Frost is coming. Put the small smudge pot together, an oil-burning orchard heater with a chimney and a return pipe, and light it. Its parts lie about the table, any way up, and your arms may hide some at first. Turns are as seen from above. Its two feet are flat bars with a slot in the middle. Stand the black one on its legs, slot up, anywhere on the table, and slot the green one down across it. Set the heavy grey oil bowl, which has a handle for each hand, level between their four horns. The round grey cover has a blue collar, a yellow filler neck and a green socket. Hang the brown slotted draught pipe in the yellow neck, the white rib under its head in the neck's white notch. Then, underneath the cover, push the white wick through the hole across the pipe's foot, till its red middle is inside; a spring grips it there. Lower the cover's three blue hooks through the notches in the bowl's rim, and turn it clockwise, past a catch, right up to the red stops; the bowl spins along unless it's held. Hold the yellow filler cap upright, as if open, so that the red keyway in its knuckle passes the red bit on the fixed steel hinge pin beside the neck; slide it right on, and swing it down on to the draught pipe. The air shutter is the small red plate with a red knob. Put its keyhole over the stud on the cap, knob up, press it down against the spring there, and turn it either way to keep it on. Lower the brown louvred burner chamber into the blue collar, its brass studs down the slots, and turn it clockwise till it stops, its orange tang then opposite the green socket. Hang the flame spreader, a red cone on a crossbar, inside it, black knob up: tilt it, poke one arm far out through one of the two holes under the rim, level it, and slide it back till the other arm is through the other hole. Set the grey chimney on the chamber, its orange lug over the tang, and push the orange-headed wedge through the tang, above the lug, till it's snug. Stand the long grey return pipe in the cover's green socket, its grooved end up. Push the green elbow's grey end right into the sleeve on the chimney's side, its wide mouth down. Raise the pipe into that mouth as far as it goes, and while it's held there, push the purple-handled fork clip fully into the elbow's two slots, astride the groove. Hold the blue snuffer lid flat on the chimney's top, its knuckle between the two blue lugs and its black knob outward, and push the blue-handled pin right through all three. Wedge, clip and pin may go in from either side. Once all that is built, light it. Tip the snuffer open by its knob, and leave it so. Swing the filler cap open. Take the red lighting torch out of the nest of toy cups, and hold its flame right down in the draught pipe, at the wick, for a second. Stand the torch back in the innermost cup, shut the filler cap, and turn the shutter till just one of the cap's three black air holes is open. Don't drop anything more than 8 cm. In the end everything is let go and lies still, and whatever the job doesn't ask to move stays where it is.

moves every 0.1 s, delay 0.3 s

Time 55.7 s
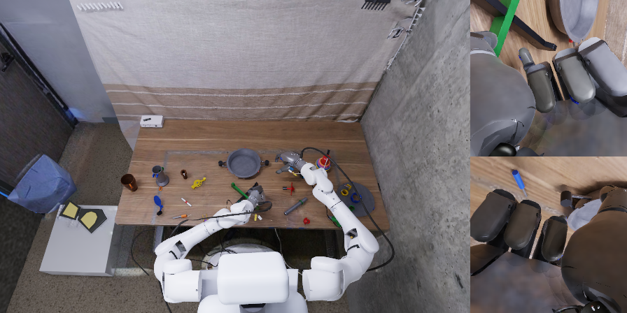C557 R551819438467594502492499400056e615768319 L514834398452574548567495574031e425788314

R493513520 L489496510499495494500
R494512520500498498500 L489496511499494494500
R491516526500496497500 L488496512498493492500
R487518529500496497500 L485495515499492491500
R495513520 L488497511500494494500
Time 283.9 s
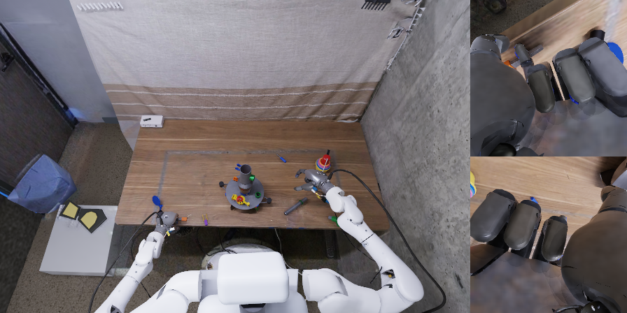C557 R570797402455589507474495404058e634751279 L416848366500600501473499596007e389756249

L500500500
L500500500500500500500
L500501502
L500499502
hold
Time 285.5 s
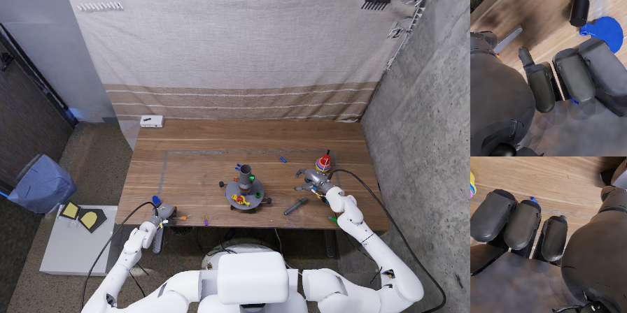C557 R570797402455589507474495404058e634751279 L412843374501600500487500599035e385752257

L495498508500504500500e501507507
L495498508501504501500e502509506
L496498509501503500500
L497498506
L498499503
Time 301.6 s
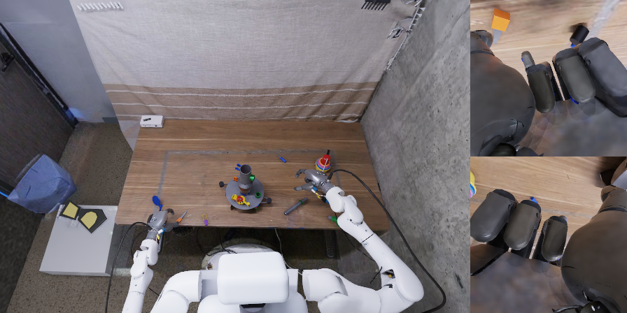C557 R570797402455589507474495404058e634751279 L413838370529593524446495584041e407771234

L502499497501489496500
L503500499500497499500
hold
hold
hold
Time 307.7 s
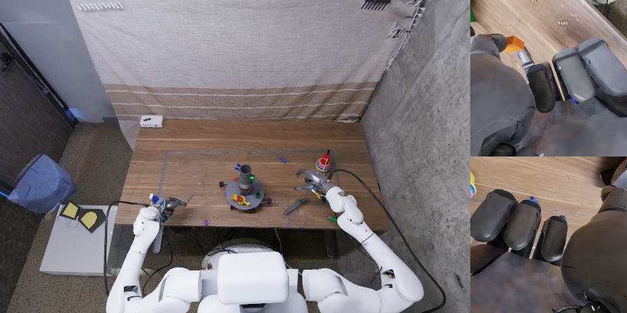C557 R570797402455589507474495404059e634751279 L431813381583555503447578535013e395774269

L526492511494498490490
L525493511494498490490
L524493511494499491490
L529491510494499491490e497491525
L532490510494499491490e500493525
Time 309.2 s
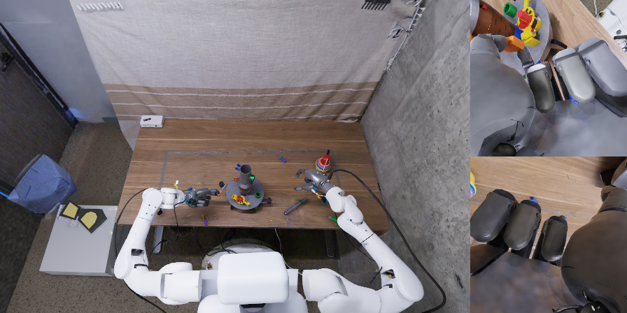C557 R570797402455589507474495404059e634751279 L474803391600509496491599506013e395770299

L508496504e495489506
L508496504499500498490e492485505
L506498502499500499490
L507497501499500498490
L507496503
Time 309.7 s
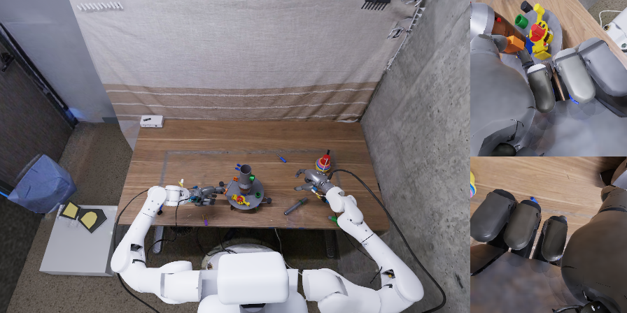C557 R570797402455589507474495404059e634751279 L480801392600503497497600502013e393766303

L505497503e496491503
L503497503e495491502
L500499501
L500498501
L500498501
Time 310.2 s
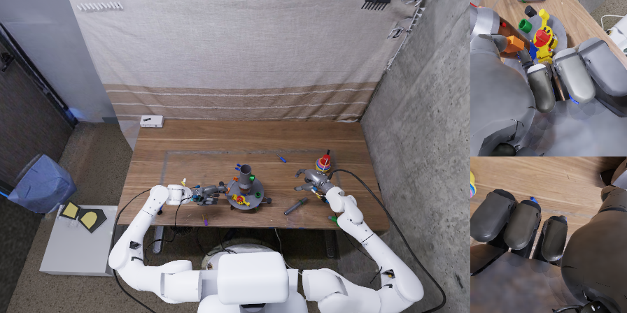C557 R570797402455589507474495404059e634751279 L483801393600501497499600501013e392763304

L500498502
L500498501
hold
hold
hold
L501498502494499502490
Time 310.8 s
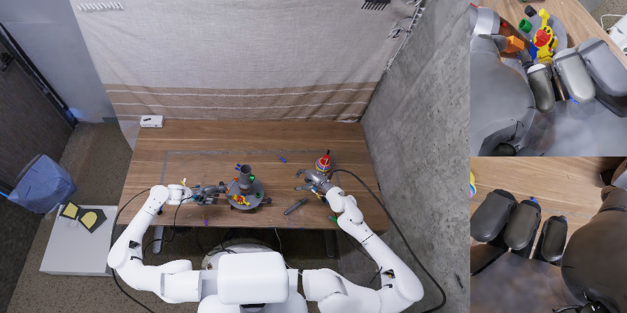C557 R570797402455589507474495404059e634751279 L483800393600502496498600501013e392761305

L503497504489498505490
L503498508493499504490
L502499509e500488513
L502501505e497488506
L500501504
L499501502
L498501502
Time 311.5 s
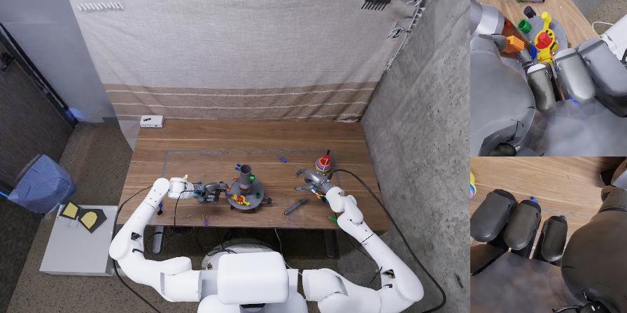C557 R570797402455589507474495404059e634751279 L484799395600504498496599490013e393758312

L498501502
L498501502e497492501
L498500502e496491501
L497501502
L502501501501496501490
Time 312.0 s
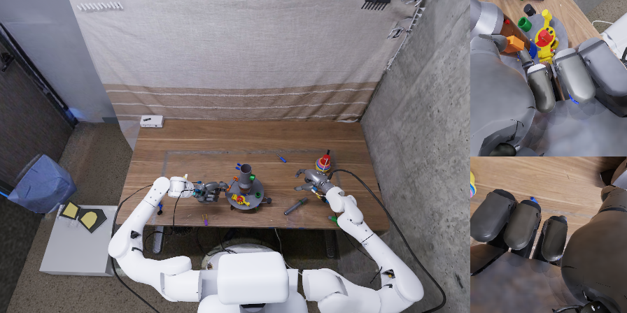C557 R570797402455589507474495404059e634751279 L484800395600505498495599490013e392756312

L505501500501491501490
L504502498500493500490
L504502498500492500490
L505501498500490500490
L504501497500493500490
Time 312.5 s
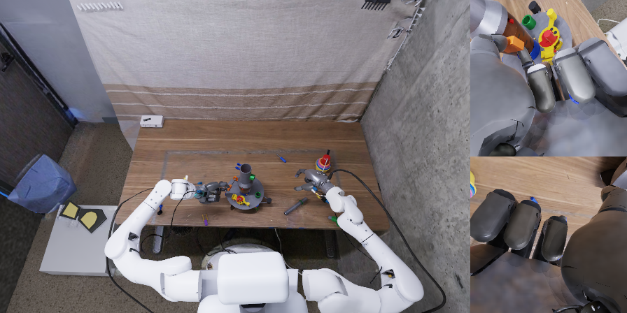C557 R570797402455589507474495404059e634751279 L485799396600505505496599491013e390754310

L502501498
Le498495501
Le498494501
hold
hold
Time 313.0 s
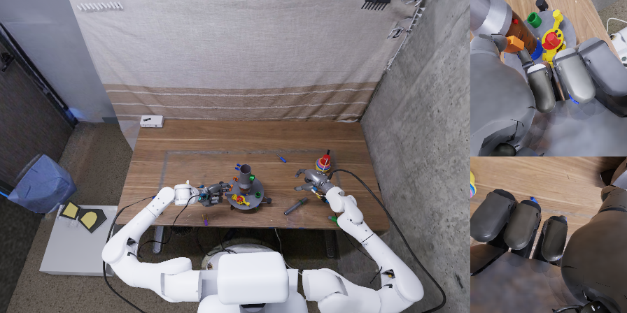C557 R570797402455589507474495404059e634751279 L486799396599505515497599490013e388755307

hold
L501501503
L502501506500501500490
L502501508
L503500509
L503501509
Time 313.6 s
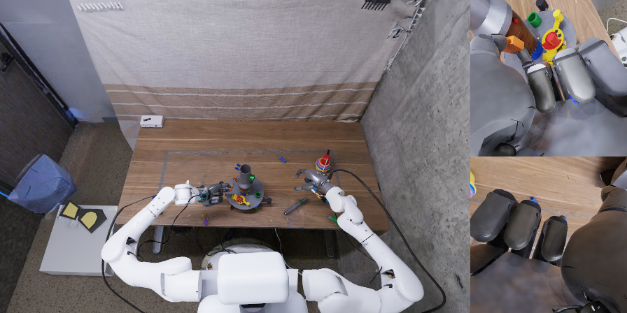C557 R570797402455589507474495404059e634751279 L487800396599505515497599490013e388754307

L503501508e502496509
L502501507e501493508
L502501506
L502501506
L502501506
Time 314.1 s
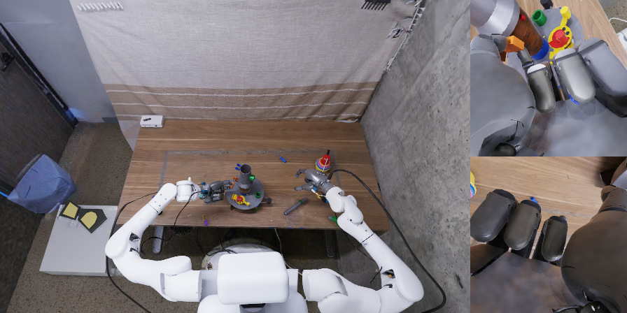C557 R570797402455589507474495404059e634751279 L488800400599505515497599490013e390755311

L501501505
L500501504e500495504
L500501502e499494503
hold
hold
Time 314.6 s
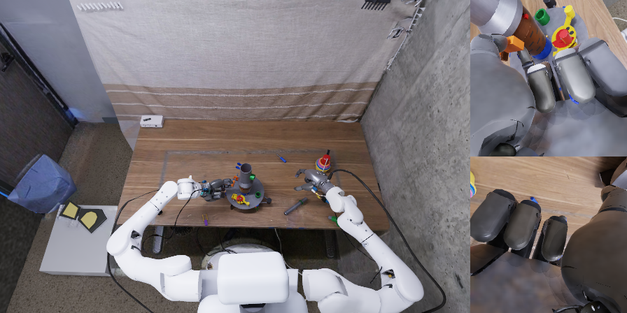C557 R570797402455589507474495404059e634751279 L489800402599504514497599490013e391754313

hold
hold
R500510497501494495492 L499501501500500500524
R501519493502488490492 L499501501500500500524
R502526491501486488493 L499501501500500501515
R502528491501486488500e499506502
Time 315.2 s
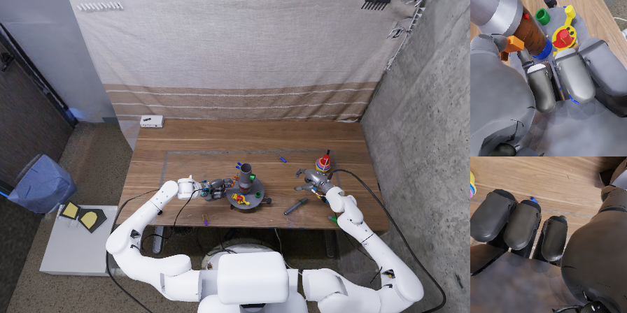C557 R570798402456589507475496403058e634751279 L489800402599504514497599490014e391753314

R501527491502486488495e498511502 L487498498
R499525491502486490500 L473498496e487484487
R500524492502485489500 L465499497505503505510
R502525492502486488500e499506507 L466500498510506509510
R502525492502486488500e497513506 L476498497512508510510
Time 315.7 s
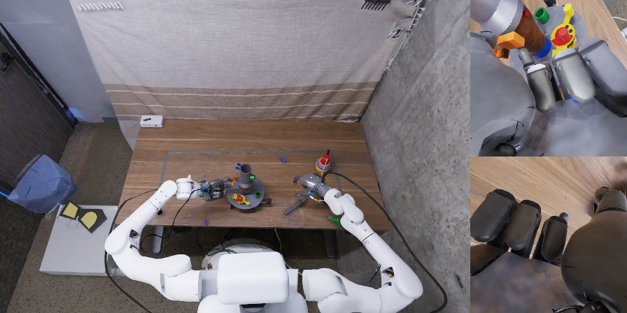C557 R570809397474597503500503400045e634751280 L486800402599504514497599490031e390751313

R499524492501486490500 L481499497512509511507
R500524493502485489500 L485499496512509510508
R501525492502485488500e497512508 L485498497513509510505e496498487
R501525491501486488500e494520505 L485499496513509511507e496500486
R498523493502486490500 L485499495512509510505
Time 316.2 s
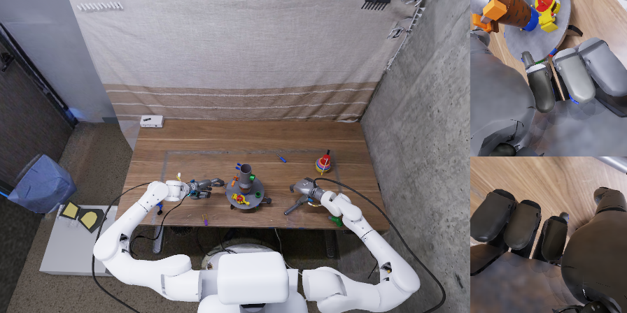C557 R571821394494600504527506404044e633752284 L472800401598519504481598510047e385744307

R499522494503486489500 L485499495512509510506
R500525491502485488500 L484500497513508511505
R499515493500491493500e495514502 L485500496513509511500
R498504497e494516497 L485501495512509511500e496491483
R500498502 L484501495512509510500e497493482
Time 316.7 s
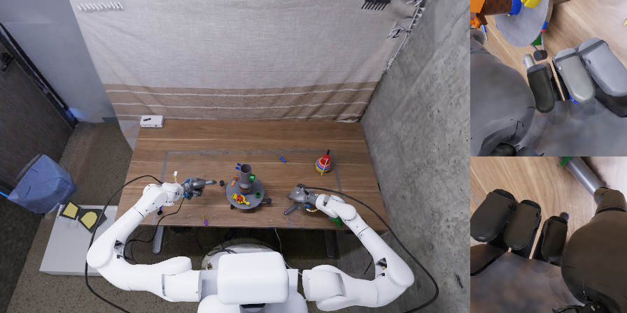C557 R572834390515598511552502415044e632756288 L464799400592538495466587536056e382740300

R501498503 L485501495512509510500
R501500501 L484503494511508511500
L485503494511508510500
Re497508497 L485503494512509510500
Re496509496 L484504494511508510500e500511477
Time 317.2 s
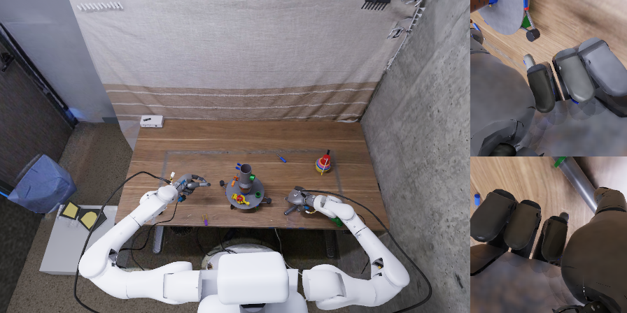C557 R571836389518598511557499418044e631760288 L456797400581557492458567561057e381736291

L484505494511508510500e501521476
L485503495512508509500
L485501495512508509500
L484502495511508509500
L489502497506504505500e504522484
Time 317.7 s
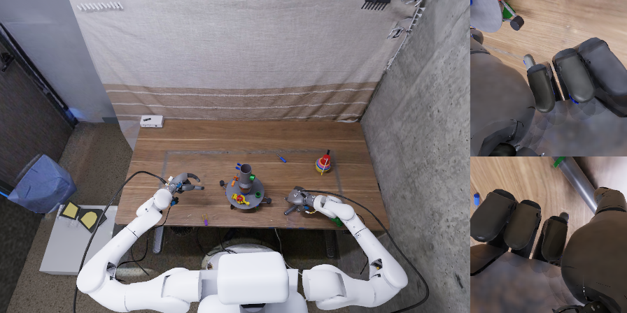C557 R571836389518598511557499418044e630762288 L448797399567574495459542581057e381741281

L490502498505503505500e505523485
L492498500508504505500
L492497500508505505500
L493501499504502503500
L492502499504502503500e504511492
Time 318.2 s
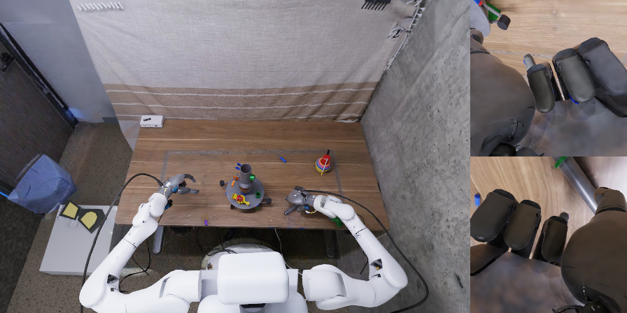C557 R571836389518598511557499418044e630762288 L443798397555583501465522591057e382749272

L492501499505503504500e504513491
L491499500505503504500
L491498500506503504500
L493500500505502503500
L495501500
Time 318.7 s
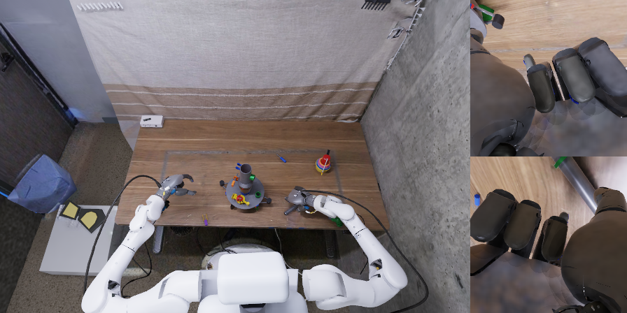C557 R571836389518598511557499418044e630762288 L440797396549587506470511595057e384753268

L497501500
L498500501
hold
hold
hold
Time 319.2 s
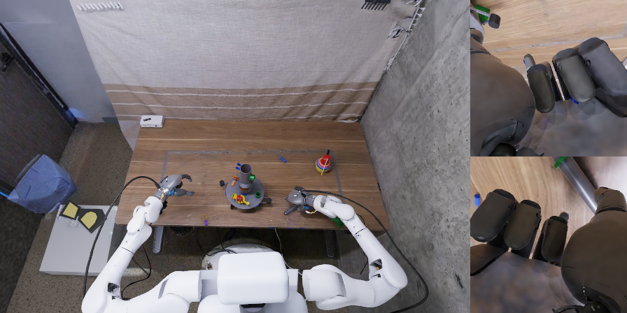C557 R571836389518598511557499418044e630762288 L438797396546589509472505596057e384753266

R502510501
R504520502
R503523501500500501493
R502520501500500501493
R502515501
R501512501
R500506501500500500465
R499502500500500500465
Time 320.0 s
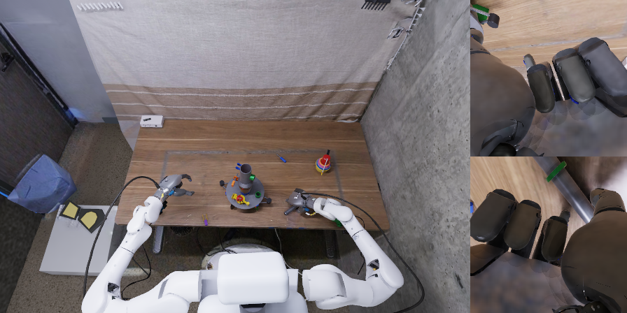C557 R573845390518598512557500418036e628765288 L438797396546589509472505596057e384753266

R499500500500500500485
R499500500500500500485
R499500500500500500485
R500490500
R500480500
R501473502
R500473502
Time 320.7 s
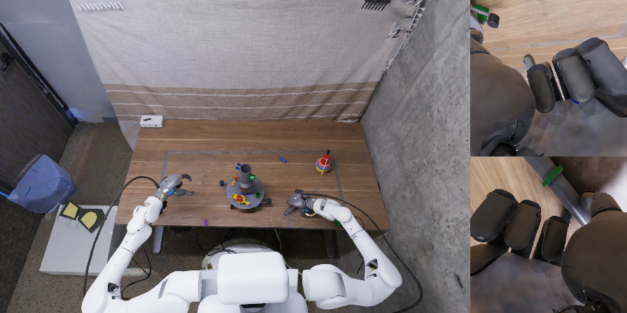C557 R573846390518598511556499417018e628766288 L438797396546589509472505596057e384753266

R500484501
R500493501
hold
hold
hold
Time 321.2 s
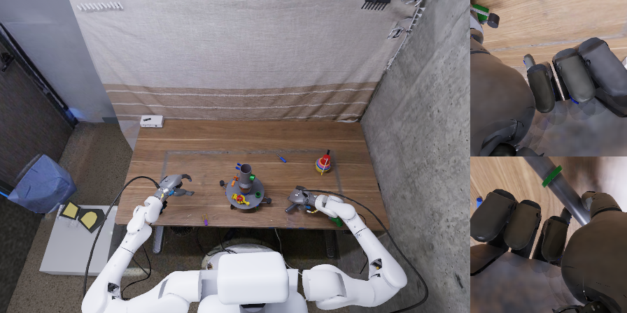C557 R573837390518598512556500417018e630762288 L438797396546589509472505596057e384753266

R490489500497502507490
R480480499494504514490
R478475503495505517490
R478475503495505517490
R478476503494505516490
R477476503494505516490
R477477503494505517490
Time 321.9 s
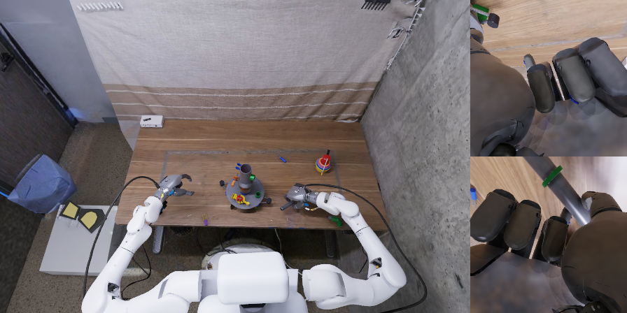C557 R565829389498600503552503414018e629763289 L438797396546589509472505596057e384753266

R478478503494505517490
R479479504494505517490
R478479504494505517490
R478481505494505517490
R478482505494504517490
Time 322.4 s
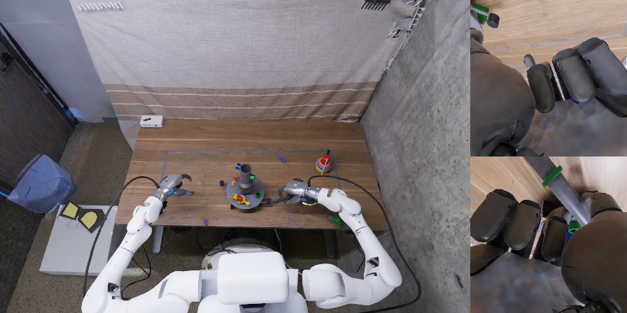C557 R552816389468594492543507410018e627766290 L438797396546589509472505596057e384753266

R479484505494504517490
R480486506494504517490
R481487506494505518490
R481488507494505518490
R481491506494504518490
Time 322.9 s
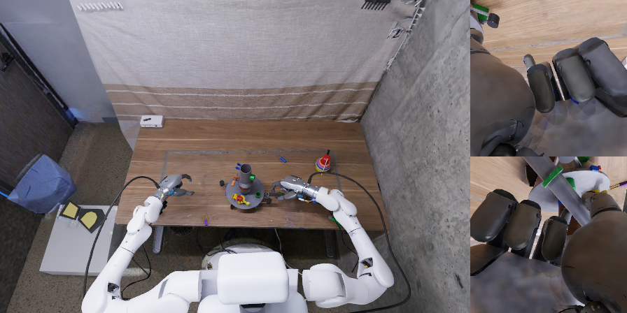C557 R541806391440579486533508406018e623773291 L438797396546589509472505596057e384753266

R482492507494504517490
R483493507494504517490
R485494507495504517490
R490498505497503511490
R491499505496502509490
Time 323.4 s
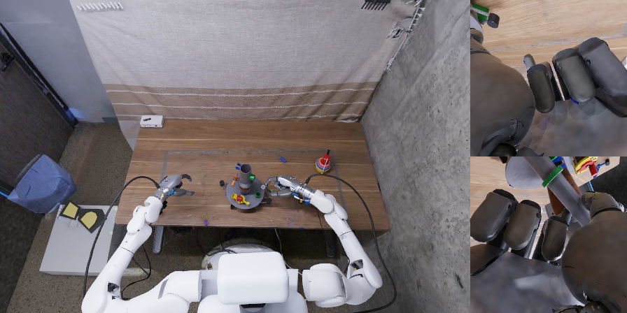C557 R532800394417554484524506403018e616781291 L438797396546589509472505596057e384753266

R491497506496502511490
R491500505496502511490
R495501503498502507490
R495500503498502506490
R494499504498502507490
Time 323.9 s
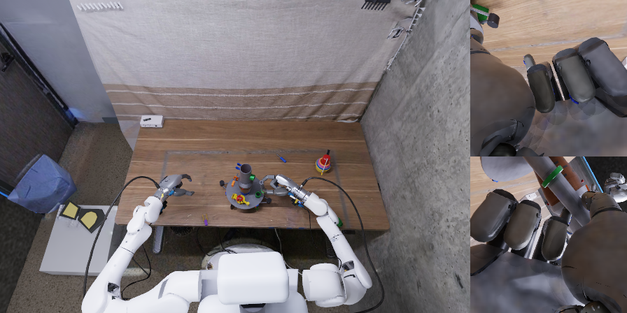C557 R527798396407534484518503402018e610787291 L438797396546589509472505596057e384753266

R493500504497502508490
R493500505497502509490
R495499503498501507490
R497500501
hold
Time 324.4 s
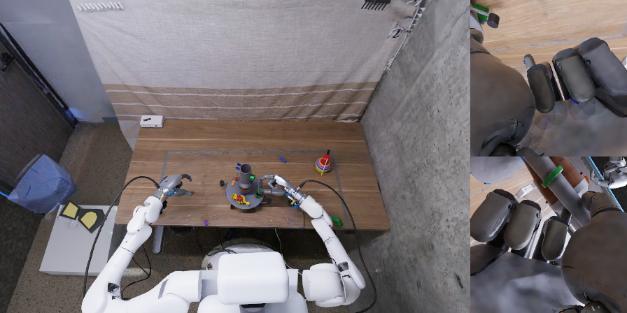C557 R524798398403521486514501401018e605790291 L438797396546589509472505596057e384753266

hold
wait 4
R500504501499490498490
R500508501497479497490
R502509505499486497490
R502509506500497498490
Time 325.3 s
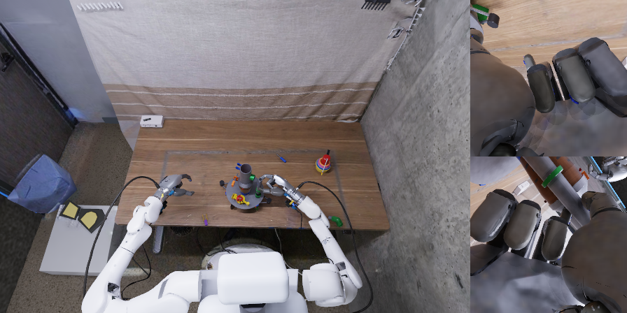C557 R523798398403517483517500401018e603791292 L438797396546589509472505596057e384753266

R499509501
R499507499
R500505500
R500505500
R500506500
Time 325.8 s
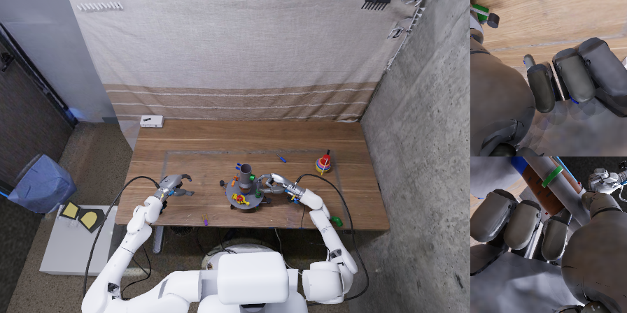C557 R523802399407519469531497405018e601790304 L438797396546589509472505596057e384753266

R500507499
R500506500
R500505500
R499505500
R500505500
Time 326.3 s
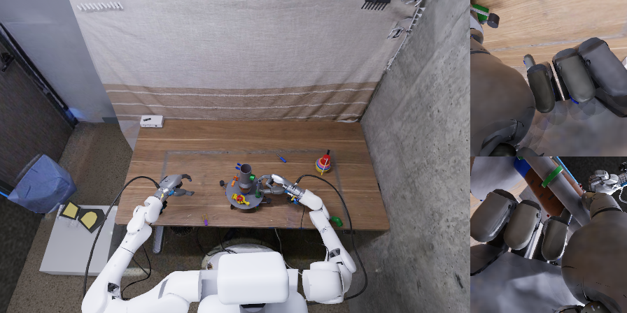C557 R523803399407519469531498405018e600790305 L438797396546589509472505596057e384753266

R500505500
R500505500
R500505500
R500505500
R500505500
R500505500
R500505500
R500505500
R500505500
R500499499
R500494499
R500494499
R501496499
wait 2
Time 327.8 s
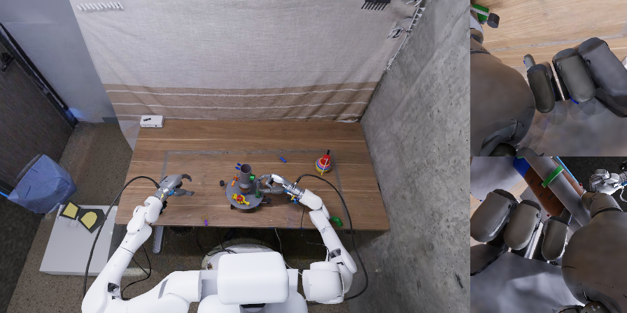C557 R523802399407519469531497405018e600790304 L438797396546589509472505596058e384753266

hold
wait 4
R500501500500517501490
R500501499501519501490
R500501489501526502490
R501498497501520502490
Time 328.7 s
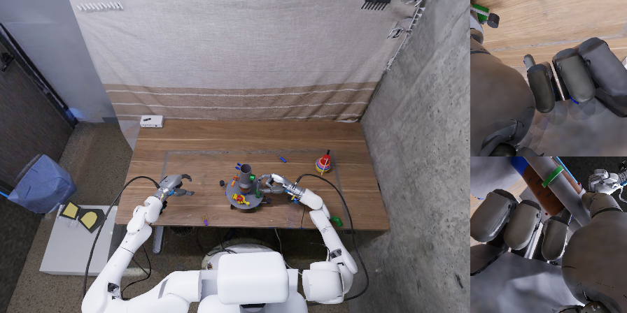C557 R523802400405519474526498404018e601790302 L438797396546589509472505596058e384753266

R499499492499506502490
R500500499
R500501500
R499503500
R499505500
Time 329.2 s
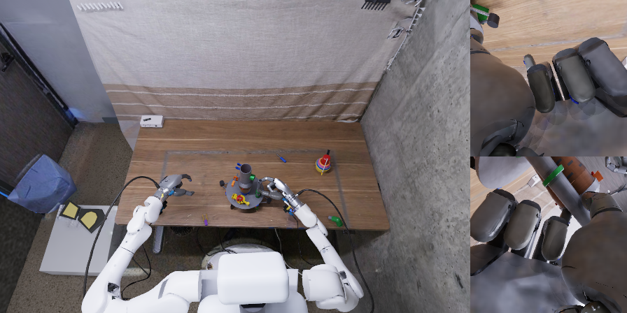C557 R523802399401517501499498400018e602793283 L438797396546589509472505596058e384753266

R499507500
R499509500
R499508499
R499507499
R498506499
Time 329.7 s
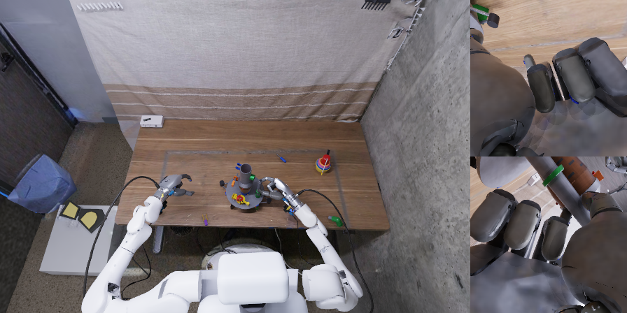C557 R523803399401517501499499400018e602793283 L438797396546589509472505596058e384753266

R498506498
R498506498
R498505498
R499505499
R499505499
R499504499
R499504499
R499504499
R499504499
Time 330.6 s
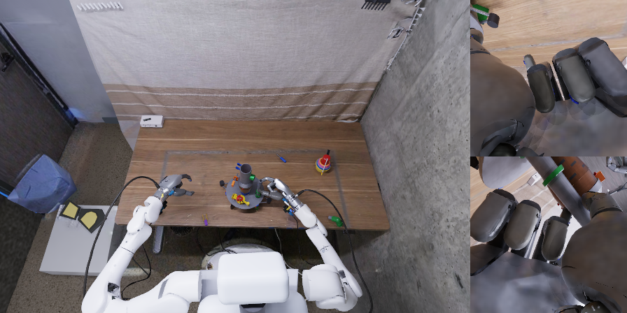C557 R524803399401516501498499400018e602793283 L438797396546589509472505596058e384753266

R499504499
R499504499
R499504499
R499504499
R499499499
R499493499
R499494498
R500494499
R500495500
R500495500
R500495500
R500495500
